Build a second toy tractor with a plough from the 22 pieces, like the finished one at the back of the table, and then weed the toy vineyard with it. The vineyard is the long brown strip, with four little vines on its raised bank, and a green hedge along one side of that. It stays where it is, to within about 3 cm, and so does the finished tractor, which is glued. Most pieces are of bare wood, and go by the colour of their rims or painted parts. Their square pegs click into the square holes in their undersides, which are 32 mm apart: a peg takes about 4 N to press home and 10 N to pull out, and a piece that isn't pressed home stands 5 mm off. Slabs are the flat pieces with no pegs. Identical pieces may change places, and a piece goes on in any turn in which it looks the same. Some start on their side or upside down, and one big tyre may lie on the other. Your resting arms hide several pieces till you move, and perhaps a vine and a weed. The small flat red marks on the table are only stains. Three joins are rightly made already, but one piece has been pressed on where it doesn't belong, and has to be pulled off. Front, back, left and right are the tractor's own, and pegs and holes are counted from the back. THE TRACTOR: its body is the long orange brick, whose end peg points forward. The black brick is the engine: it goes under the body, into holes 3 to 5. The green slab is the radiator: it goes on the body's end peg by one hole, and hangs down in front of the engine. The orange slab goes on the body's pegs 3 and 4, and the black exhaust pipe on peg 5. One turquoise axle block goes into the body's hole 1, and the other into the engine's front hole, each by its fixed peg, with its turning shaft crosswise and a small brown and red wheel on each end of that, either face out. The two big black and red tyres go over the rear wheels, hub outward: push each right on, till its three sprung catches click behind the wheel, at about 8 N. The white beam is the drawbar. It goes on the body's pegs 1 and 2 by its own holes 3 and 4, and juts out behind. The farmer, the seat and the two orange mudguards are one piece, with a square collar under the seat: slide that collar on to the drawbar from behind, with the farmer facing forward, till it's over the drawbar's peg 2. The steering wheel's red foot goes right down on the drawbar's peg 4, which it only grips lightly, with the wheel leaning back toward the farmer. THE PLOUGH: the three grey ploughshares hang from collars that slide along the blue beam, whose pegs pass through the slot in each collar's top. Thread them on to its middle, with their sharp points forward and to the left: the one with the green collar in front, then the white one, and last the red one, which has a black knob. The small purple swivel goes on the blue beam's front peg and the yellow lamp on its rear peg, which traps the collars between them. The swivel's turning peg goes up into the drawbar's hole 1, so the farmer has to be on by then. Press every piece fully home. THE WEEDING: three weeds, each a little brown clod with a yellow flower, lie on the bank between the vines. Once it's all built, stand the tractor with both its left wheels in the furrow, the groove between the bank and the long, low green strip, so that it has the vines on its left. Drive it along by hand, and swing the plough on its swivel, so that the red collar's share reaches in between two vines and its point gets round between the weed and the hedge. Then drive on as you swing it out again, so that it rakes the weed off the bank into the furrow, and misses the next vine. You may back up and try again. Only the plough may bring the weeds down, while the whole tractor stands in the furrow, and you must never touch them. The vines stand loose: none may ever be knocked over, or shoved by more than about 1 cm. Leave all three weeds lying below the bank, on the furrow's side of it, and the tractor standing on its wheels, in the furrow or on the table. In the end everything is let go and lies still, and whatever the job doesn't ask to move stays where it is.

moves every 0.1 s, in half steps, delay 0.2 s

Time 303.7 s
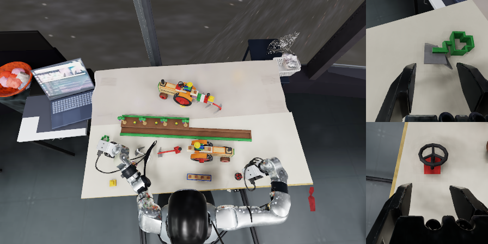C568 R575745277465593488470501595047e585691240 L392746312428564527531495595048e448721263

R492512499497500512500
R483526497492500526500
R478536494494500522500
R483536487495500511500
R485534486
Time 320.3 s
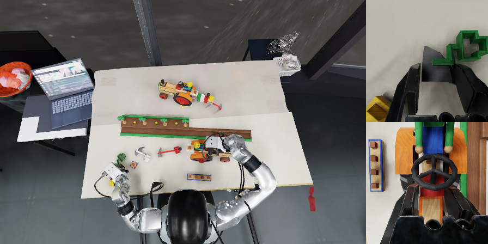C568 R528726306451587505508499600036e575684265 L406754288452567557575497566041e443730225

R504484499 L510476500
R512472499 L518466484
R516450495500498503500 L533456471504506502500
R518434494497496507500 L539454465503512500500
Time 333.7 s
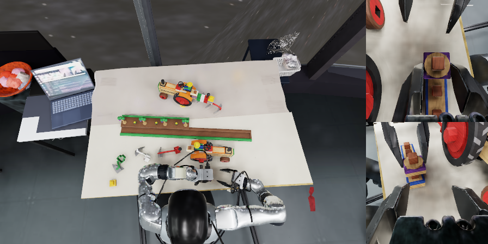C568 R541745277411534531534501594053e584695239 L530748274567574496494500400030e458711274

hold
hold
hold
hold
hold
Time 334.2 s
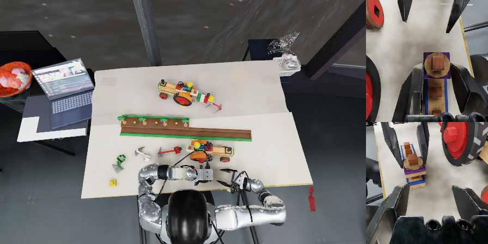C568 R541745277411534531534501594053e584695239 L530748274567574496494500400030e458711274

hold
L500500500497500500490
hold
L500504500
L500506500
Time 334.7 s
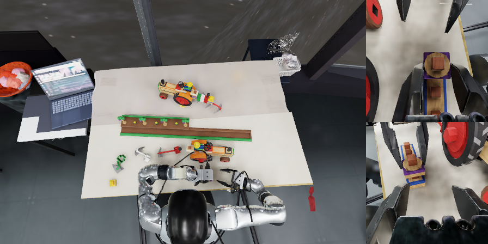C568 R541745277411534531534501594053e584695239 L530748273567574495494499400030e458712274

L500508500
L500508500
L500508500
L497510500
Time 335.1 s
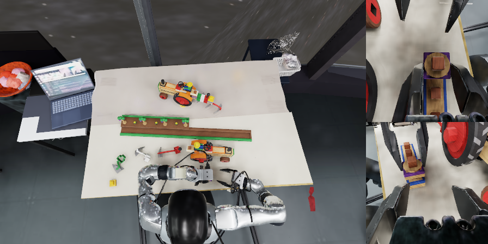C568 R541745277411534531534501594053e584695239 L531749273567574495494499400030e458712274

L494512499
L494514499
L492514499
L492514499496498505490
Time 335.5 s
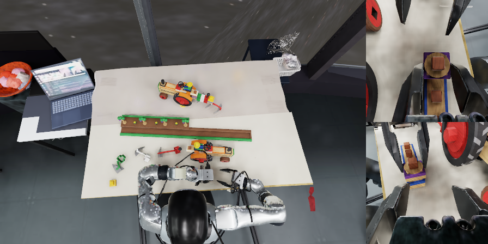C568 R541745277411534531534501594053e584695239 L532749273569572495493500400030e458712273

L490514497496498505490
L489514498497498507490
L489514498497498507490
L489514498497498507490
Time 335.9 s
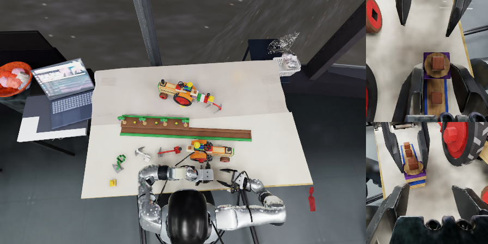C568 R541745277411534531534501594053e584695239 L532749273570571495493499400030e457713273

L489514498497498507490
L489514498497500507490
L489506498497500507490
L489498498497498507490
L489490498497498507490
L492484499
L498488497
L500496500
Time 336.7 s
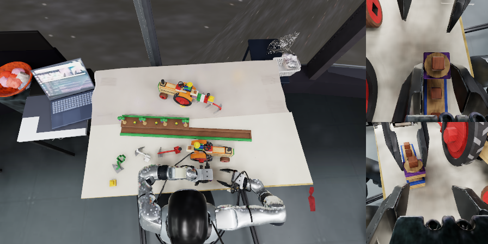C568 R541745277411534531534501594053e584695239 L530749273567574495495498400030e458712273

L500502500
L502504499
L500506500
hold
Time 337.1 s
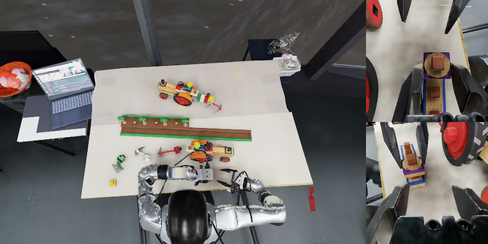C568 R541745277411534531534501594053e584695239 L530748273568574495495498400030e458712274

hold
hold
hold
L497494500
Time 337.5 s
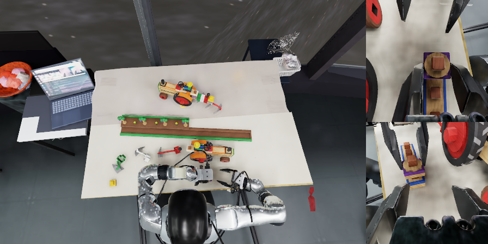C568 R541745277411534531534501594053e584695239 L531748273568574495495498400030e458712274

L496488501501500502490
L496492501
L500496500
L500500500
L500502500
hold
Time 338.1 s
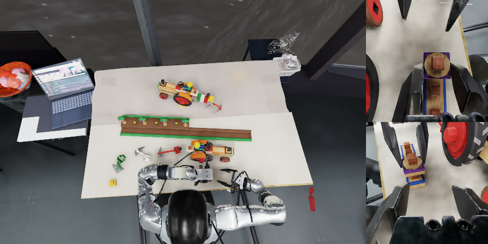C568 R541745277411534531534501594053e584695239 L530748273567574495495498400030e457712274

hold
hold
hold
L500504500
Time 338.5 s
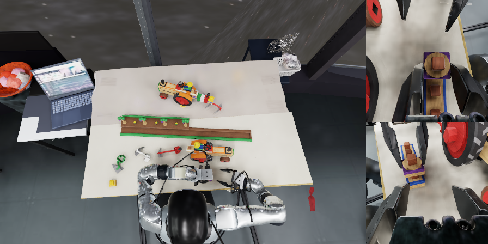C568 R541745277411534531534501594053e584695239 L530748273567574495494498400030e457712274

L503506500502500499490
L501508502
L500508500
L500508500
L500508500
L501506502
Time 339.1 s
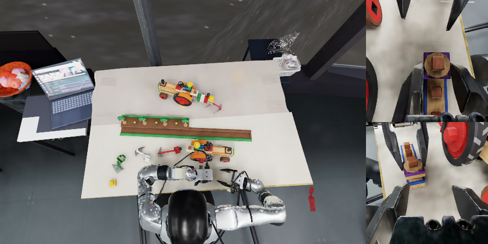C568 R541745277411534531534501594053e584695239 L530749273568574496494499400030e457712273

L502506499
L502504499
L500504500
L500504500
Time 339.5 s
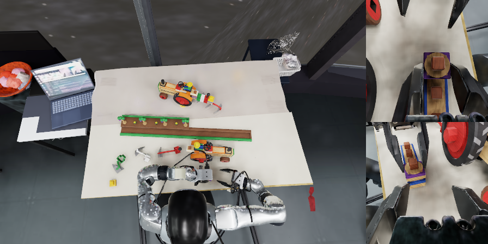C568 R541745277411534531534501594053e584695239 L530750274568574496495499400030e457713273

hold
L499504498
L497504500
L497504500
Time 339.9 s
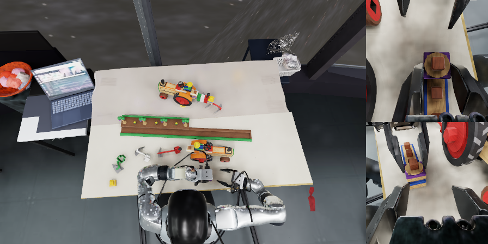C568 R541745277411534531534501594053e584695239 L530751274568573496495499400030e457713273

L499504498
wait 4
L500506500
L501510502
L496514501500498503490
L491514501498498504490
L486520501497498510490
L482524499497498512490
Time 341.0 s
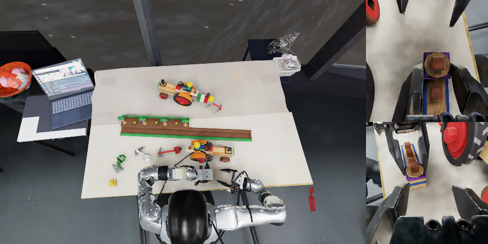C568 R541745277411534531534501594053e584695239 L531752274568573496495499400030e457713273

L480524497498498511490
L479524495497498512490
L479524495497498512490
L480524497497498512490
L480524497498498511490
L480524497498498511490
L489514495497500507490
L498502497498500501490
L503496498499500498490
L508490497499502496490
L506494498
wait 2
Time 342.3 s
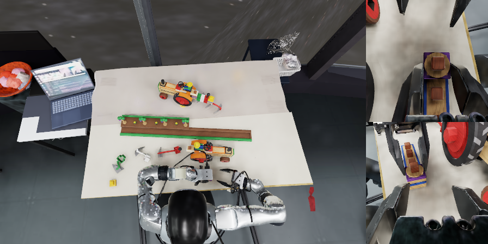C568 R541745277411534531534501594053e584695239 L531752274568573495495499400030e457713273

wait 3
L501500502502500499519
L500502500500500500519
L503498500502500499513
L504494502
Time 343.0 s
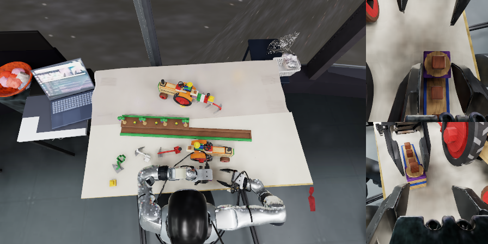C568 R541745277411534531534501594053e584695239 L530752274567574495495498400040e457713273

L492480503
L480466502
R500500500500498500500 L461450504
R497502500500496500500 L448444506500500497500
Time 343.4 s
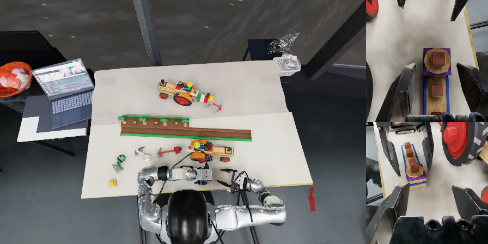C568 R541745277411534531534501594053e584695239 L529752274566575496495499400048e456713273

L459452505
R496502501501494502500 L457466506503500500506
R494502499501492502500 L445476516504498505506
R494502499503492500500 L432480522506494508500
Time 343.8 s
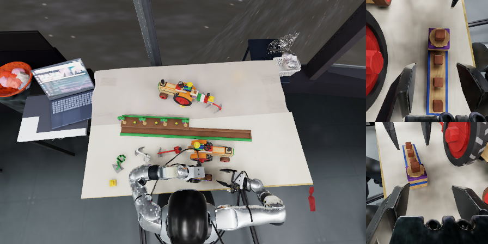C568 R540746277411534529532502595053e584695239 L519746276565576497497498400049e447708272

L432484522507494510500
R496500501502494499500 L435486523507492513500
R494500499503492500500 L434488525507492513500
R494500499501492502500 L431490528508490514500
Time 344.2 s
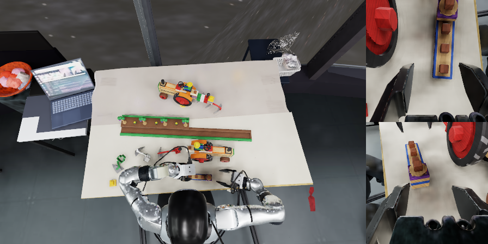C568 R540746276410534527529502596053e584696239 L506745279559581502503500400053e439702268

R496502498 L428490527508486514500
R496500501502494499500 L431490528508486514500
R496500501 L430488526506484515500
R494500499502494499500 L428488527507482517500
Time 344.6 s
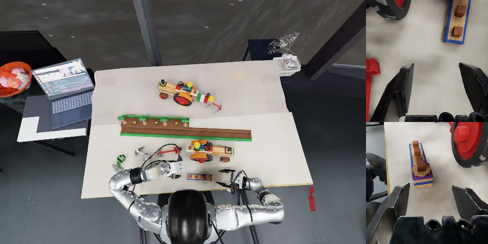C568 R539747275409534523525502597053e584697240 L492745283549587508511503401053e432696263

R497500500500494500500 L430486526507482517500
R497500500500494500500 L428486527509480516500
R497500500500494500500 L426484527509478516500
R497500502 L434484525508480514500
